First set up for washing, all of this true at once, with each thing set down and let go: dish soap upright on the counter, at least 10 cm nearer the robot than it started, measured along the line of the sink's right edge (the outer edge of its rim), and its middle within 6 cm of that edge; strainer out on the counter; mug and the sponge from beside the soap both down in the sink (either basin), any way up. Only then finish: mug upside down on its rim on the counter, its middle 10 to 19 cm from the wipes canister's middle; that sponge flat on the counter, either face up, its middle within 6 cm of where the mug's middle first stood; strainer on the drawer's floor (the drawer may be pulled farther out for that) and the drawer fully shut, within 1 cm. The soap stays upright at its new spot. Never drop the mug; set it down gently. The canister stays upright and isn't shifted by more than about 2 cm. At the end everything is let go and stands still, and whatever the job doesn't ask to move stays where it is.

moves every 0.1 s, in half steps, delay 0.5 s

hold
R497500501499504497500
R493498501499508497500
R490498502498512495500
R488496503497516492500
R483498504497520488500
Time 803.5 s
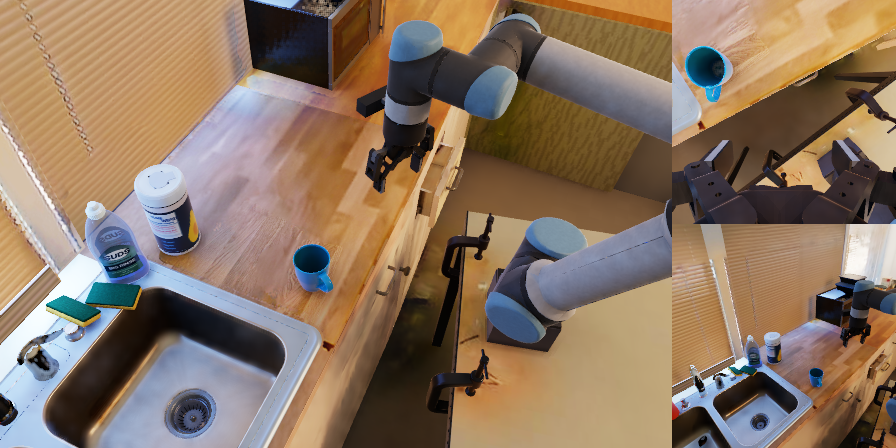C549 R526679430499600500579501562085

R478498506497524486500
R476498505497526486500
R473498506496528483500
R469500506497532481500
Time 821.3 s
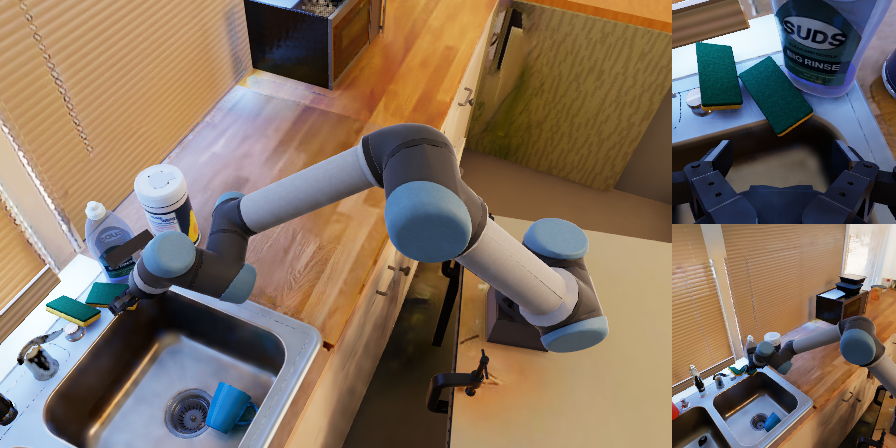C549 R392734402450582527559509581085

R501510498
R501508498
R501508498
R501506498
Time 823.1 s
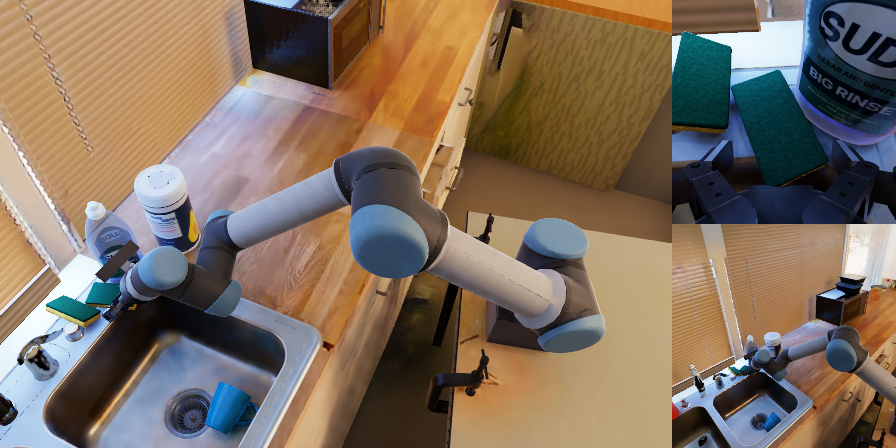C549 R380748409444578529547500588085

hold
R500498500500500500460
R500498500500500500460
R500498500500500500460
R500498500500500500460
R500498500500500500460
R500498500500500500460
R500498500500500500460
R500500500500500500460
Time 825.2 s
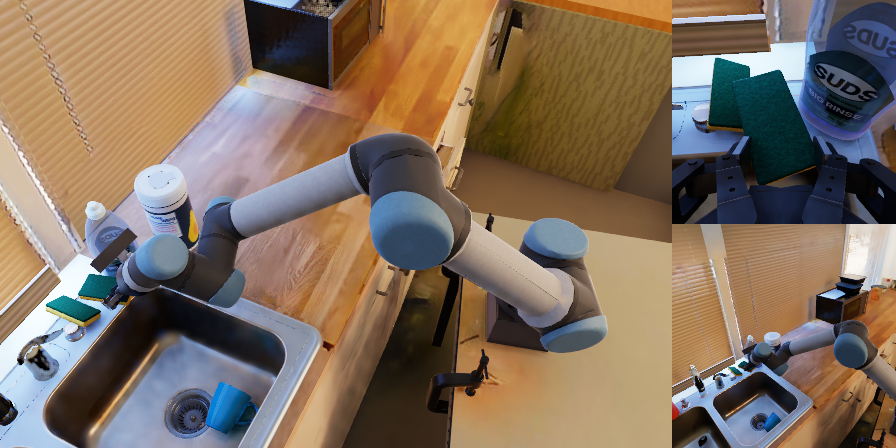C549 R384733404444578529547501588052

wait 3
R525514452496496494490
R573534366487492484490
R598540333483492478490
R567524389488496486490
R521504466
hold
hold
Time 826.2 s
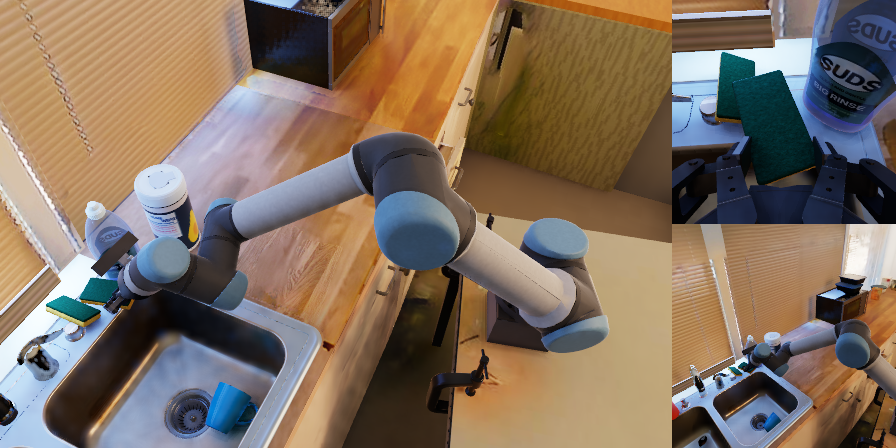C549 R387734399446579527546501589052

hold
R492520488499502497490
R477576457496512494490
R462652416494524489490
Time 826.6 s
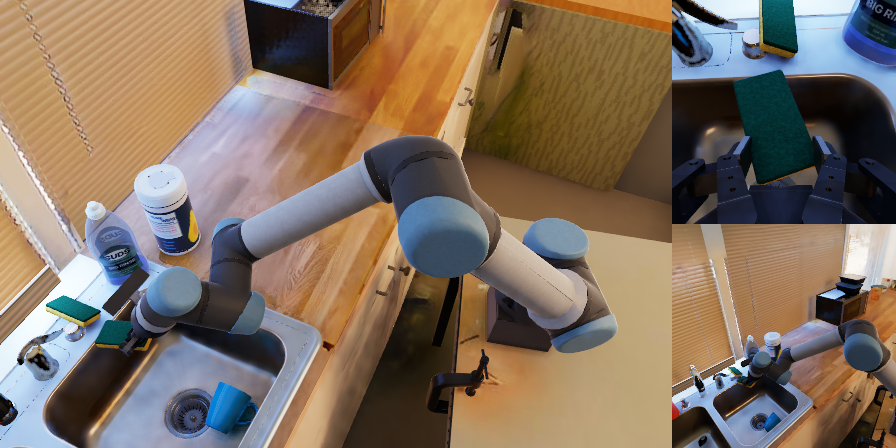C549 R397738381451585521544503590051

R464716387494534484490
R479740378496536483490
R501720392499532487490
R510656426501522492490
R508576466502510496490
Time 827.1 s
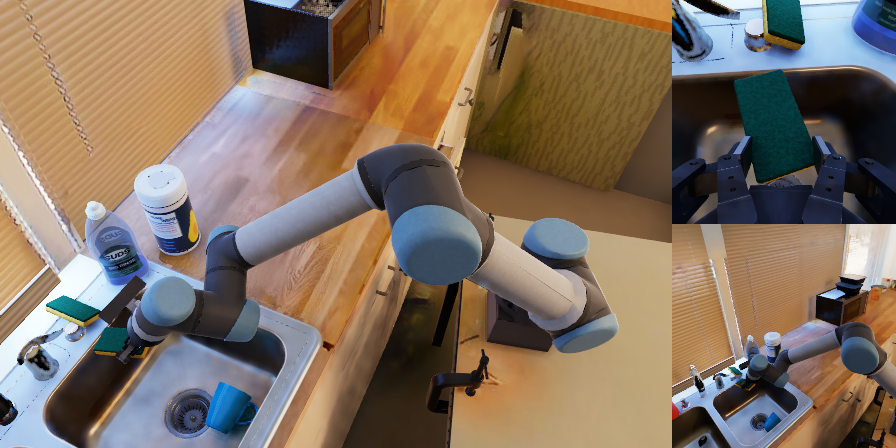C549 R395746377454586522548503588051

R503524493
R502504501
hold
hold
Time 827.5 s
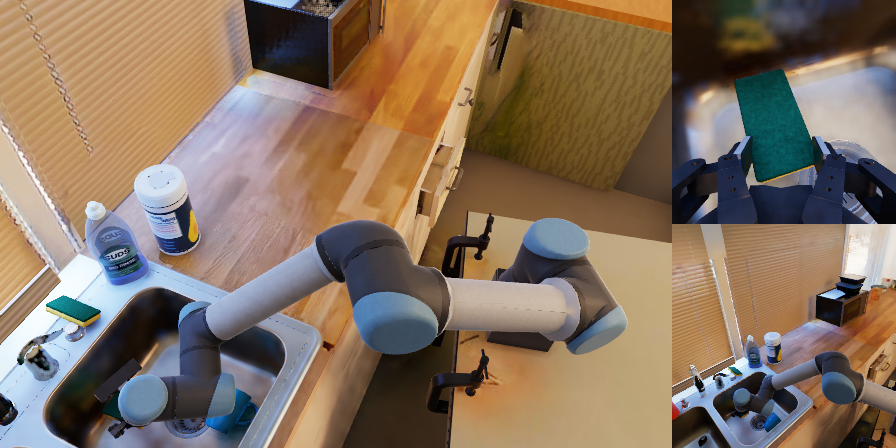C549 R391781358466590527564500577051

hold
R500502500500500500535
R500502500500500500535
R500502500500500500535
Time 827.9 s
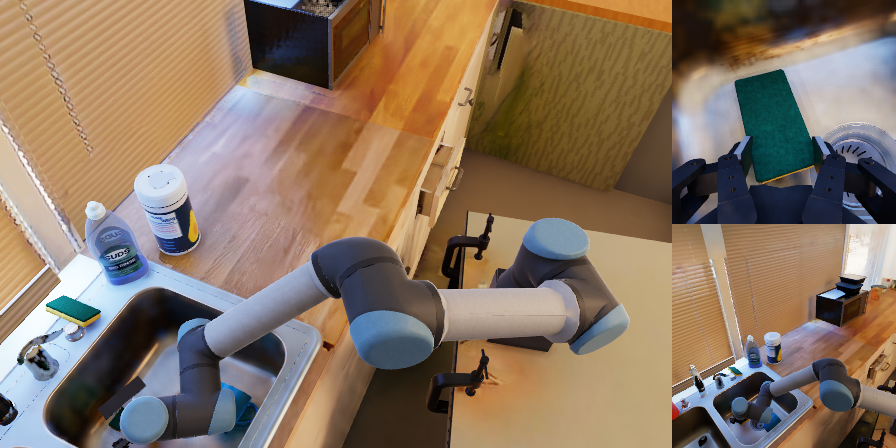C549 R393790354469590529567499574051

R500500500500500500529
R505484493500500500517
R511466490500500500506
R521440481
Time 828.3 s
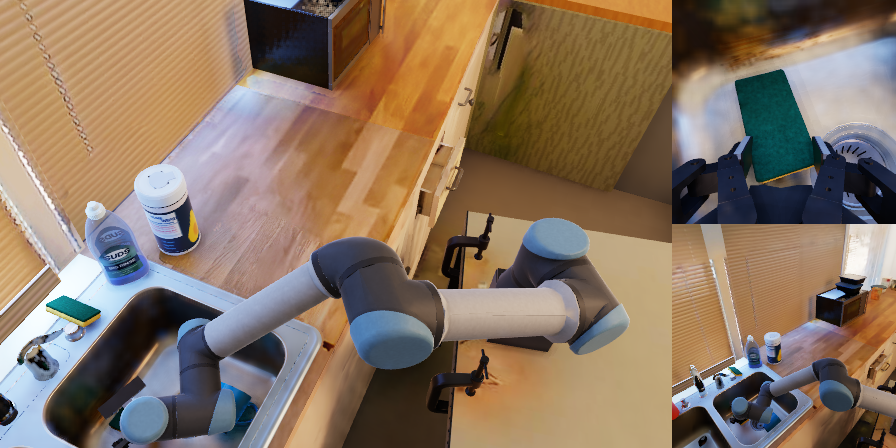C549 R392790354469590529567499574054

R525426476
R524426475
R519438482
R511464490
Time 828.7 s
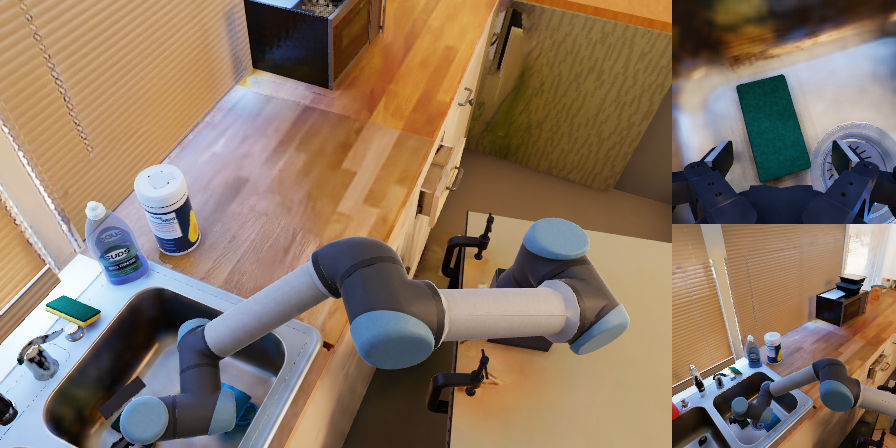C549 R393789354469590530567499574085

R506482496
R501494498
R500494500
R500494500
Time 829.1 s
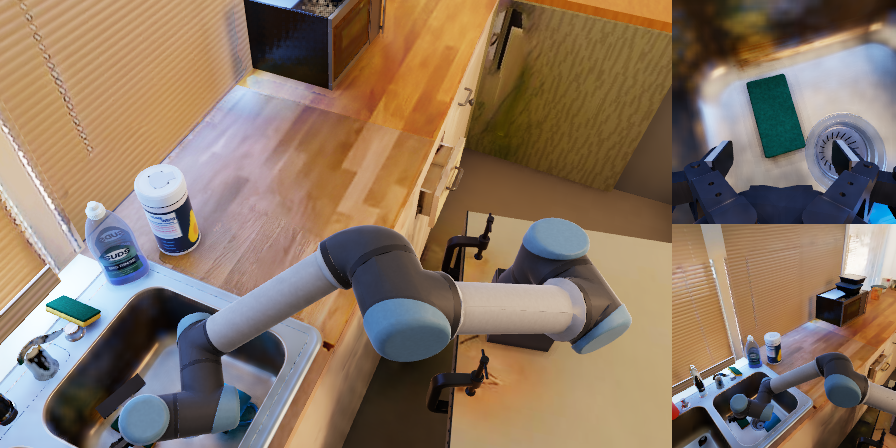C549 R397778350469590530567499574085

R500494500
hold
R484456526502500505500
R448346595512498518500
R421206690524498534500
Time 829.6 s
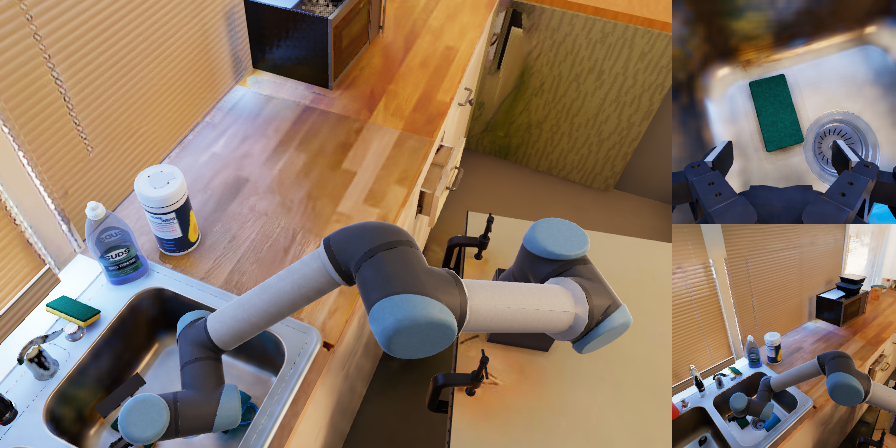C549 R398775349469590530567499574085

R440262655521500527500
R464216691527504529500
R494184717533508529500
R502222692528506525500
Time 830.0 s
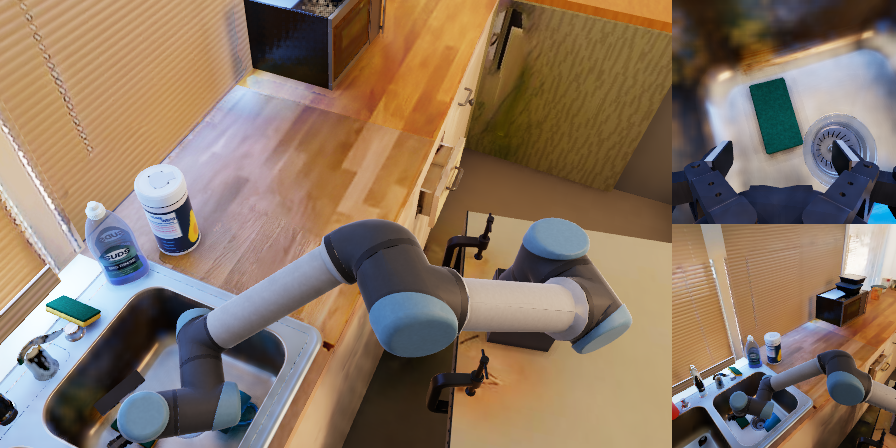C549 R396770352467589530567499575085

R526276657524508519500
R529350606518506514500
R525376589515506511500
R509468525
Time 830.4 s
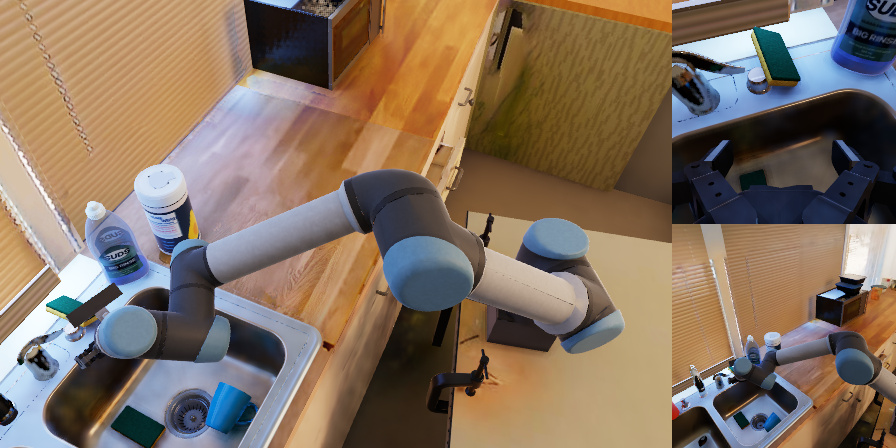C549 R387732376455579540567500575085

R498502504
R498502504
hold
hold
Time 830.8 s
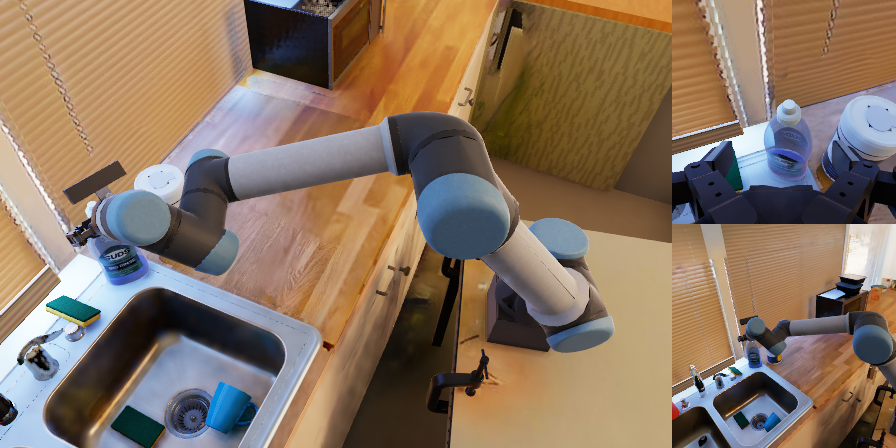C549 R390680411445562557570497571085

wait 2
R480524515500496500500
R440570548501488503500
R409610581502480505500
R418604580502480505500
R457556545501488503500
R488516512
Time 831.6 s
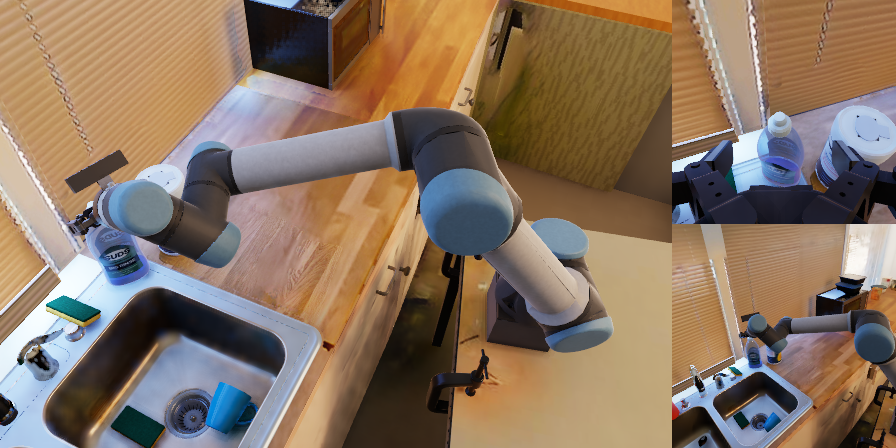C549 R390678413445561557571497571085

hold
hold
hold
R500498500500500500460
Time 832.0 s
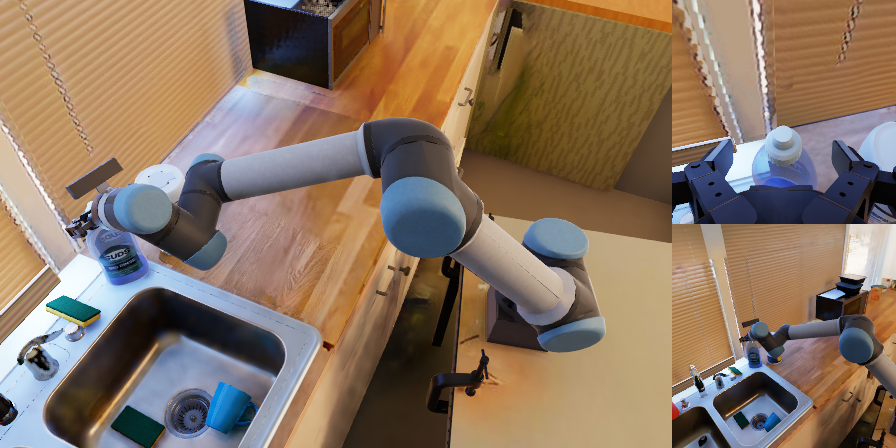C549 R378694425438559552563498578085

R500498500500500500460
R500498500500500500460
R500498500500500500460
R500498500500500500460
R500498500500500500460
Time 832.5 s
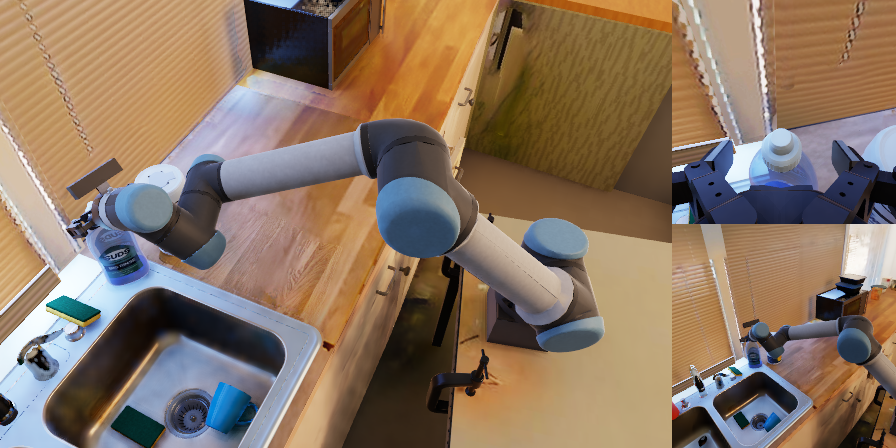C549 R377695426438559551562498578085

R504472495500504500465
R510444491500506500464
R527428483500516500464
R539432475498522499490
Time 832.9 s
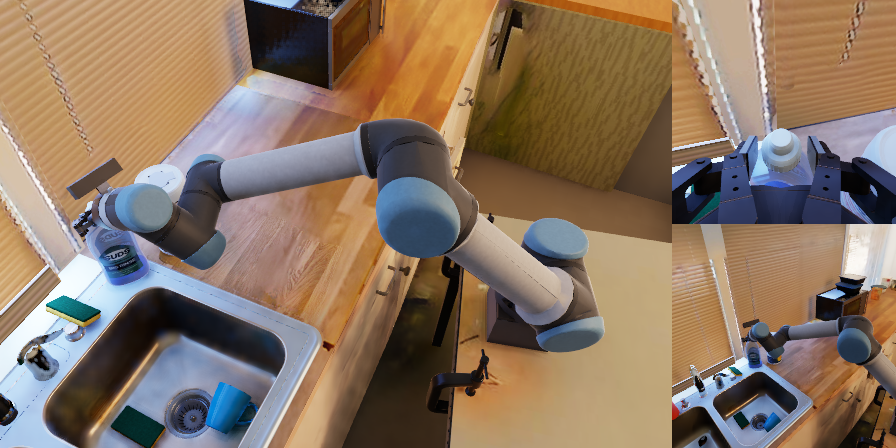C549 R377695426438559551562498578044

R530456480499518502490
R513476490499506502490
R501492498
R501494498
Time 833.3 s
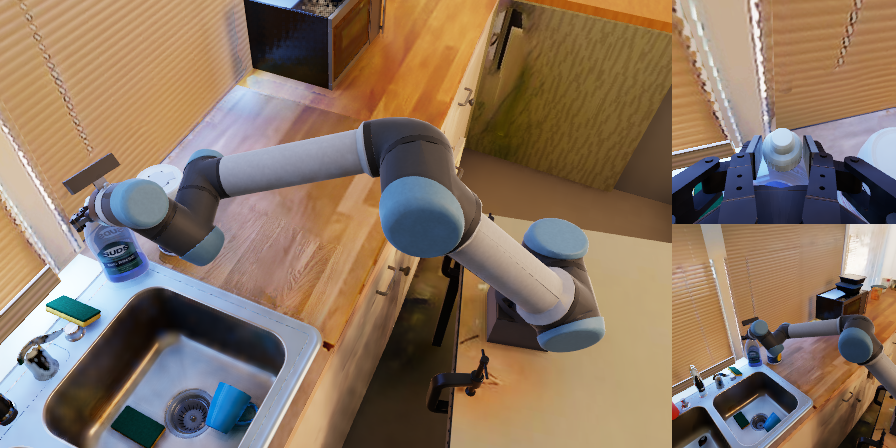C549 R378690425439559553565498576036

R502496501
R502496501
hold
hold
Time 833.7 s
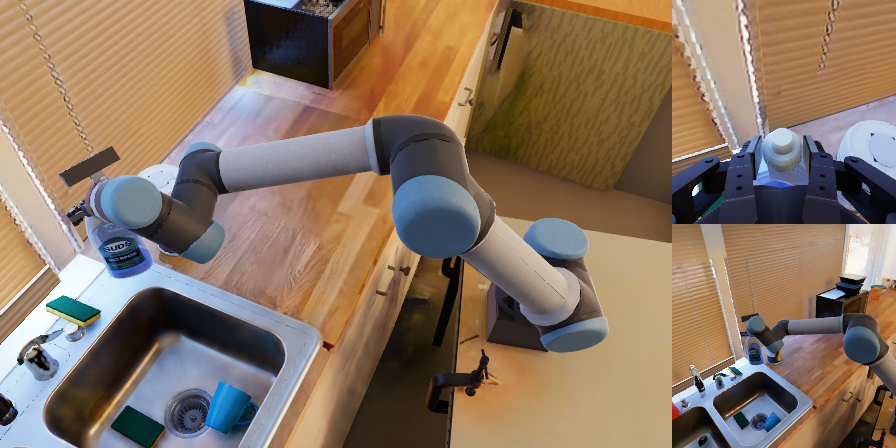C549 R382683422444560558571498571036

hold
hold
R515506506498506499490
R559520521496520498490
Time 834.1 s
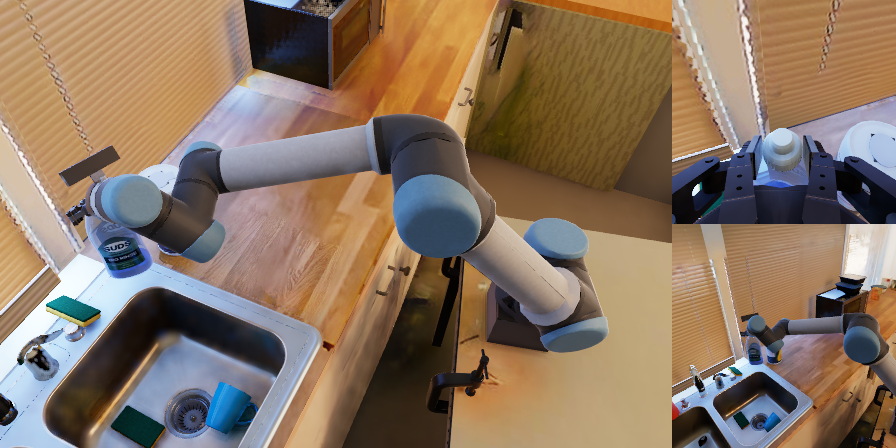C549 R382683422444559557571498571036

R616538539493538497490
R664548553494552498490
R685548555496554498490
R670540549502548501490
R621526532501532503490
R556512516502516501490
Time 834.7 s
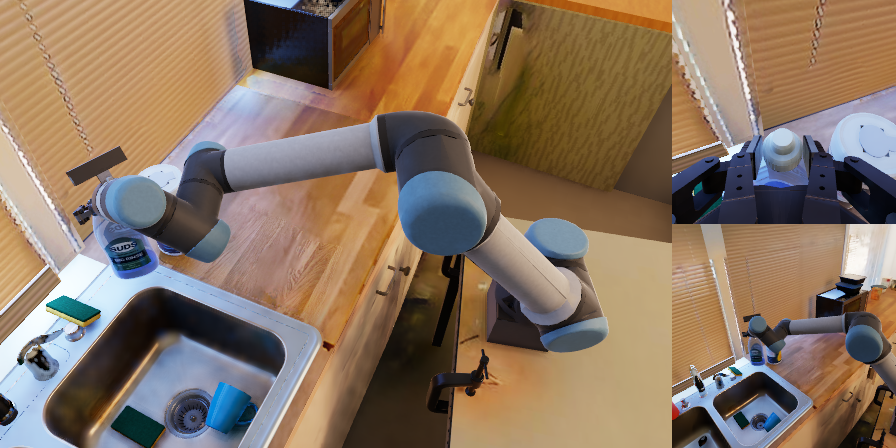C549 R388685424448561560575499566036

R515504504
hold
hold
hold
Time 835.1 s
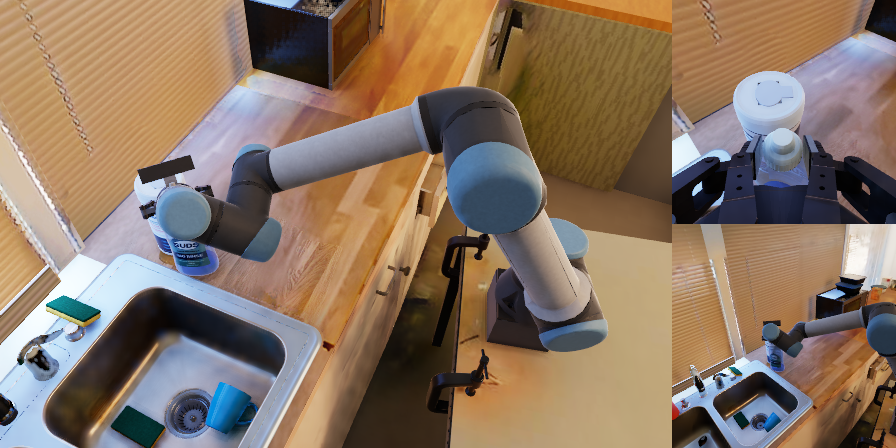C549 R419693433469562572592500540036

hold
R499504502
R499506502
R499508502
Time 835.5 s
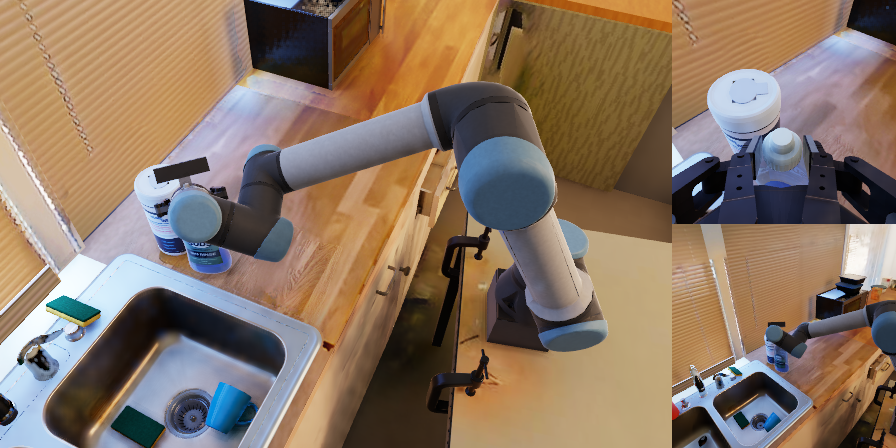C549 R423693434472562574593500536036

R500508500
R500508500
R500508500
R500510500
R500510500
R500510500
R500510500
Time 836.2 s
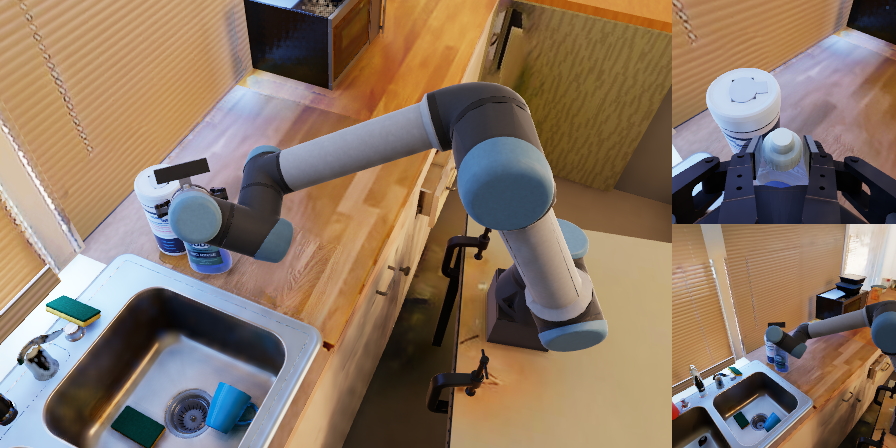C549 R423694434472562574593500536036

R500510500
R500510500
R500510500
R500512500
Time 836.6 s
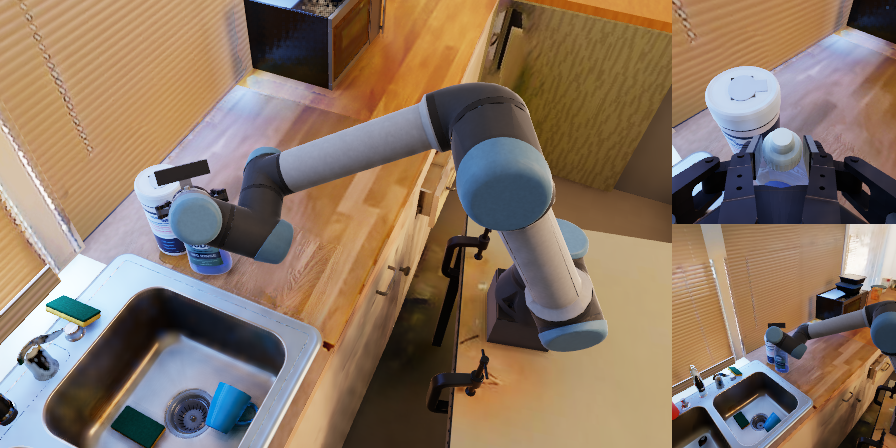C549 R423695434472562574593500536036

R500512500
R500512500
R500500500
hold
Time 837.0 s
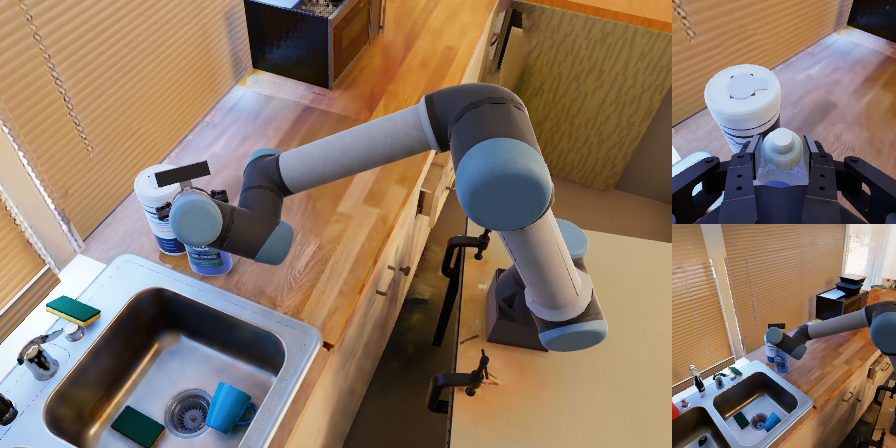C549 R423696434472562574593500536036

hold
R500504500
hold
hold
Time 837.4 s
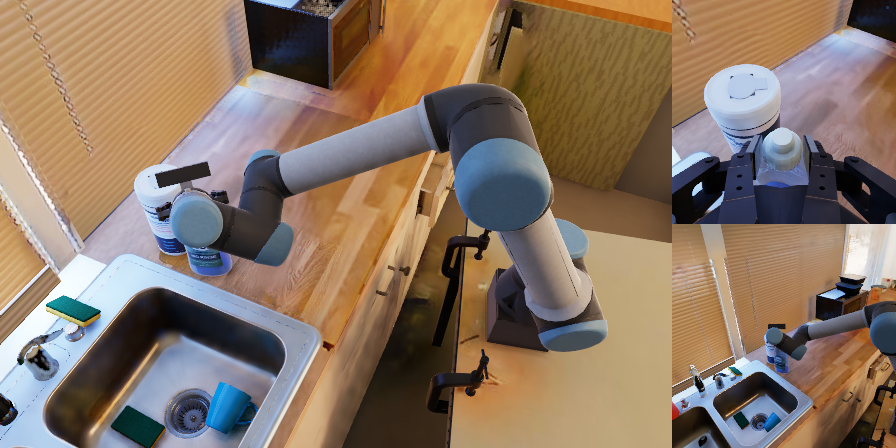C549 R423696434472561574594500535036

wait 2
R500502500501500503540
R500502500501500503540
R500500500500500500540
R500500500501500498540
R503486488500500500531
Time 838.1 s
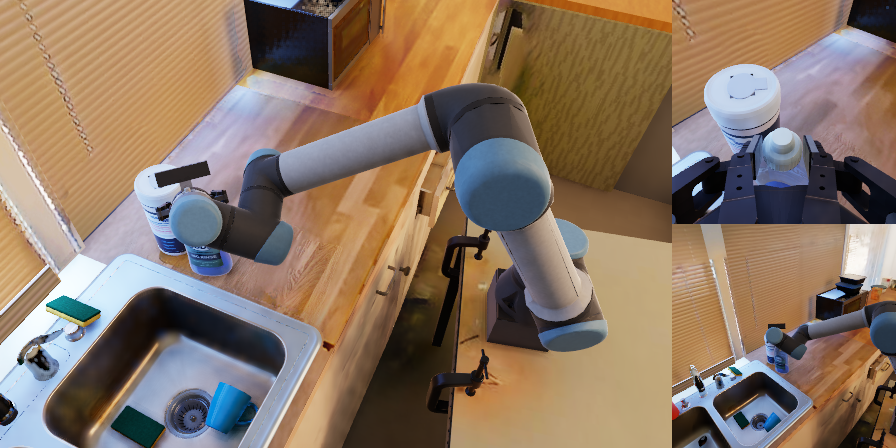C549 R423696434472562574593500536036

R507472479499500502520
R514452462499500502509
R517438455
R515438454
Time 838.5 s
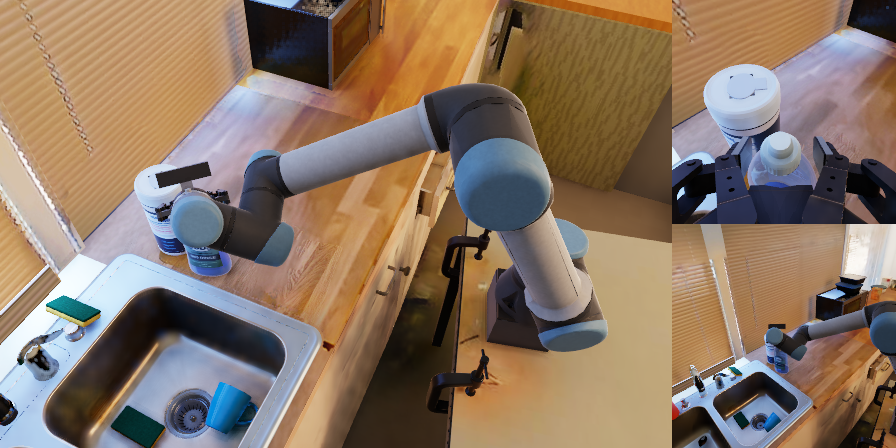C549 R423696434472561574593500536060

R512446462
R507468479
R503480488
R501490498
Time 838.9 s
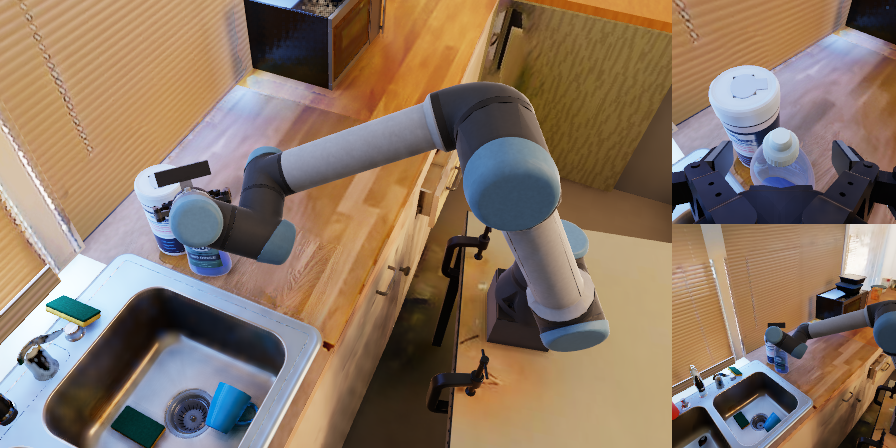C549 R425692430472562574594500535085

R501490498
R501490498
R501490498
R501492498
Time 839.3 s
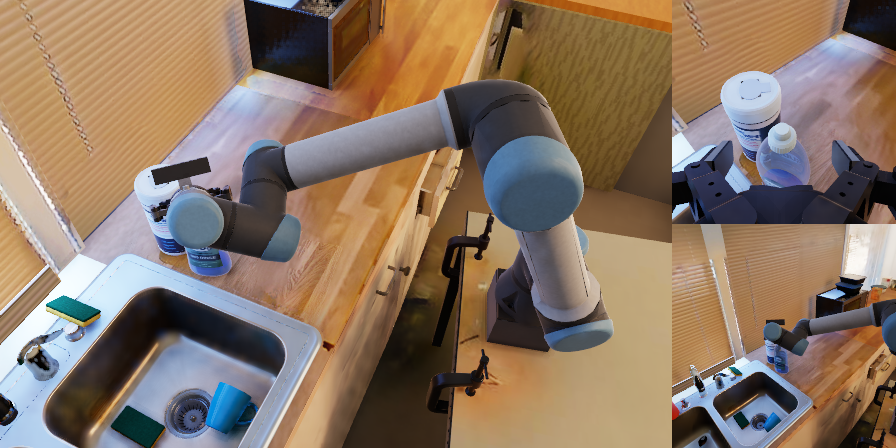C549 R427685425472561574594500535085

R500496500
hold
R504484486500500500460
R508468475500500500460
R507472479500500500460
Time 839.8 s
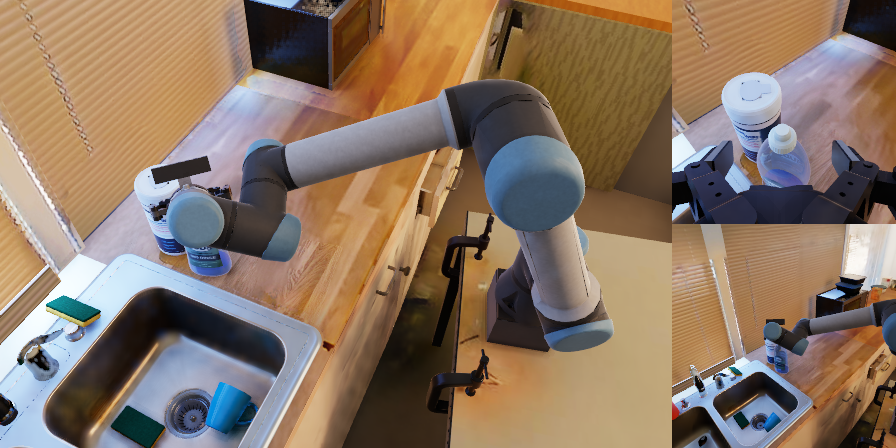C549 R427684425472561574594500535085

R504486491500500500460
R500500500500500500463
R500500500500500500475
R500500500500500500488
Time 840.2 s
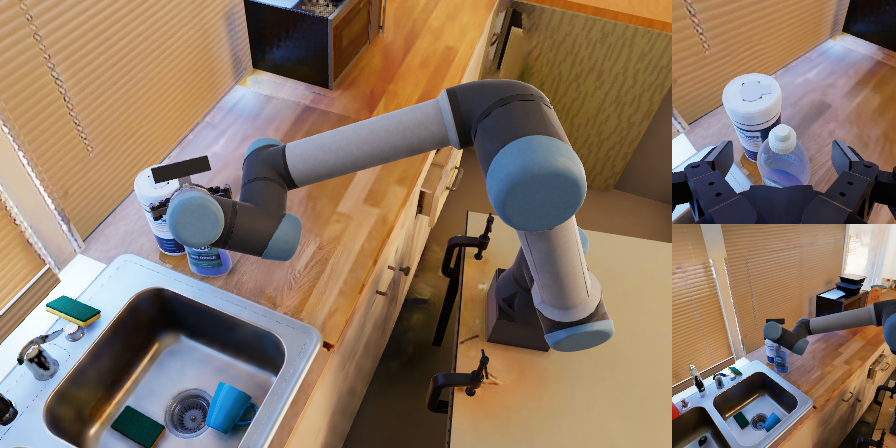C549 R427684424472561574594500535085

hold
hold
R496504498
R488516493495502502500
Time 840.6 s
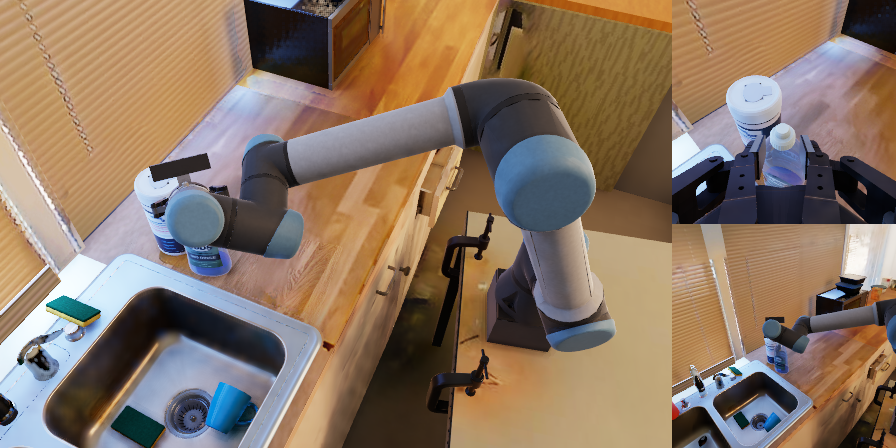C549 R428680421472561574593500535026

R477536483489506504500
R464558472483510508500
R455578463479514508500
R448596454474518510500
R445612446469524511500
R444626439467528510500
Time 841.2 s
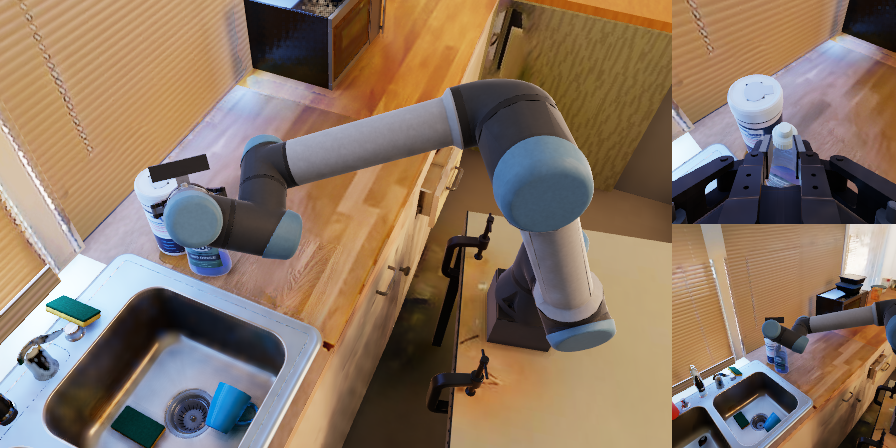C549 R427681421472562573594502535019

R444640432464532508500
R449650426464536508500
R456656420462540508500
R464662417465544505500
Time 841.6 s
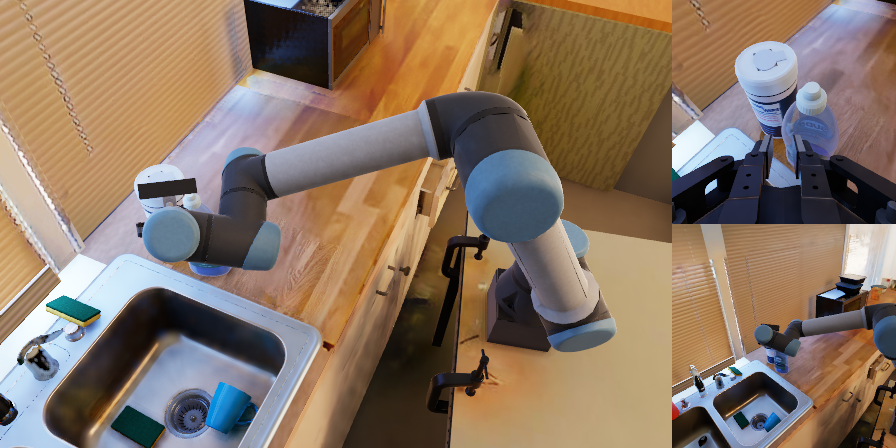C549 R419694414474570567596512525019

R473664416464548502500
R482666416468550499500
R492662416470552498500
R499656417474552495500
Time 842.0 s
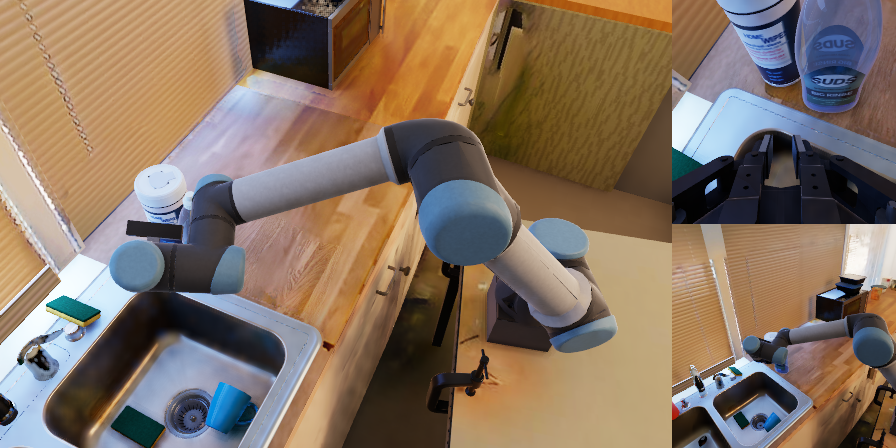C549 R409718402482582554598521501019

R508648421477552492500
R512636427480550491500
R518626434482546490500
R519612441486542492500
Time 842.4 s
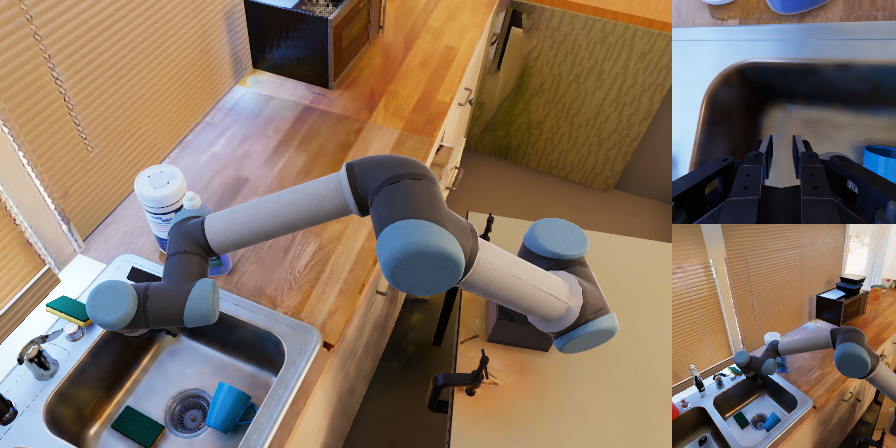C549 R404746388494592539592520467019

R520596448489536491500
R519578456492530492500
R516560468494522493500
R511540479496514494500
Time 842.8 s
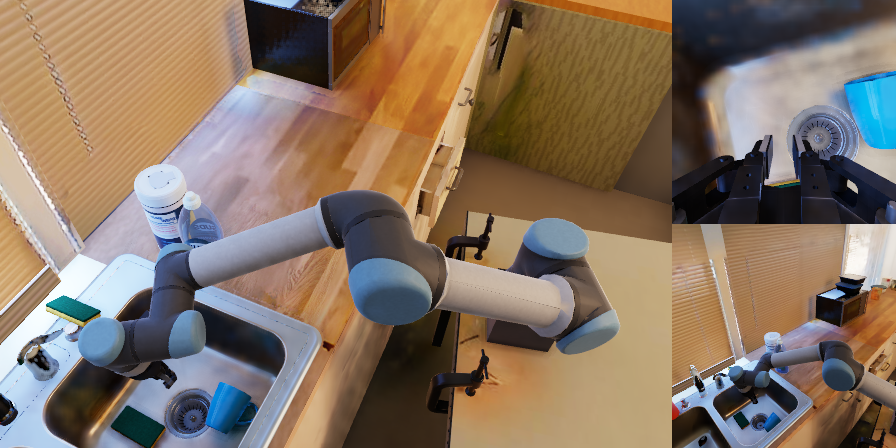C549 R405771374508596525577510437019

R507520490497506497500
R504510495
R505508498
R503506499
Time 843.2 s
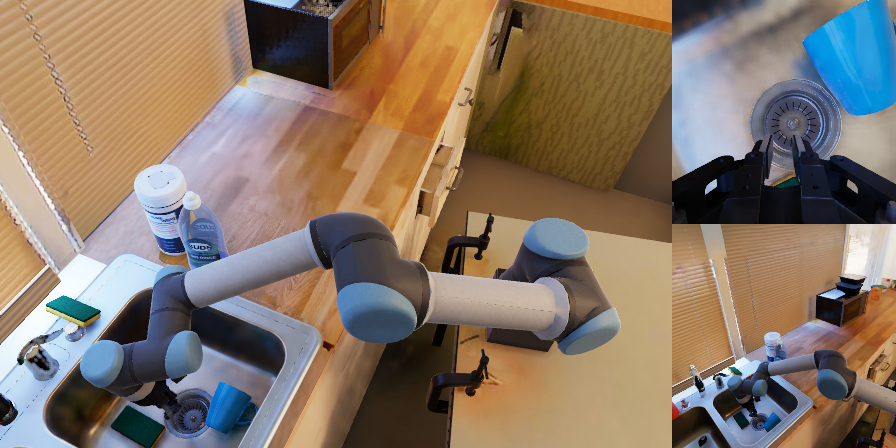C549 R408787365517597516562502422019

R503506499
hold
hold
hold
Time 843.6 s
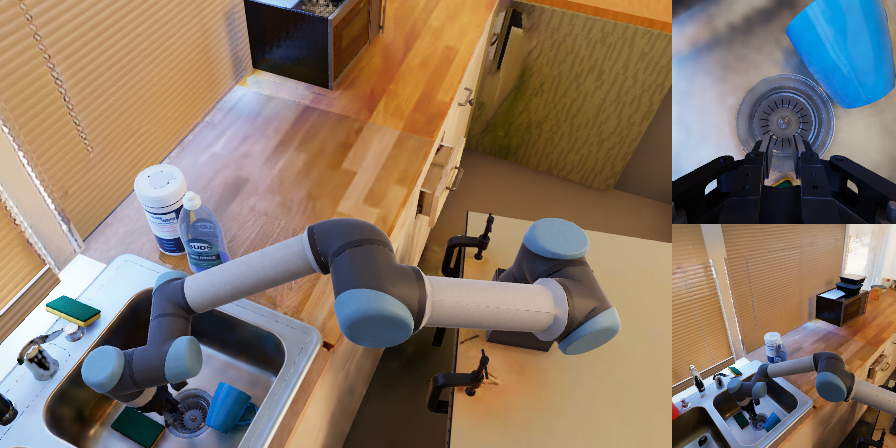C549 R409790363519597514559500419019

R507538505
R519604512
R525630517
R518588514
R508528508
R500502504
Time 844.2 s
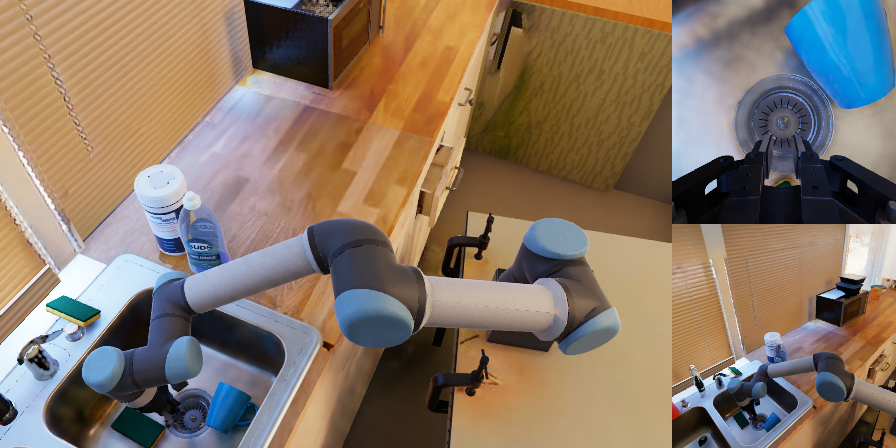C549 R409790363519597514558500419019

R500502504
hold
hold
hold
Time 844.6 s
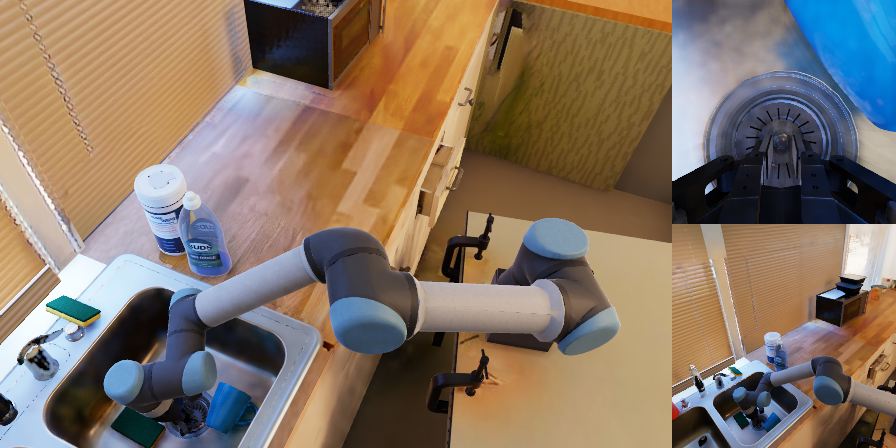C549 R412807365519597514559500419019

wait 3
R500500500501500498481
R500500500501500498481
R500500500500500500481
R500500500500500500488
R499500497500500500488
R495500496500500500488
